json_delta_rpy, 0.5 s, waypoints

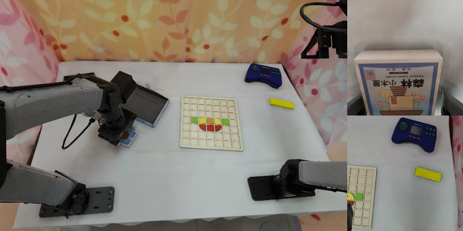R 270 -355 298, 46 0 -89, -1 -100 -1, 98. L 205 195 18, 0 -1 -100, 86 -51 0, 70. Camera -52 59 595, 48 -7 -87, -7 -100 4

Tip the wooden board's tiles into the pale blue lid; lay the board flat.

{"right": {"position": {"x": -8.0, "y": 15.2, "z": -14.3}, "rotation": {"roll": -2.5, "pitch": 3.0, "yaw": 4.9}, "grip": 0.90}, "left": {"position": {"x": -1.9, "y": 1.9, "z": 25.4}, "rotation": {"roll": 0.3, "pitch": 0.4, "yaw": -0.2}, "grip": 0.72}}
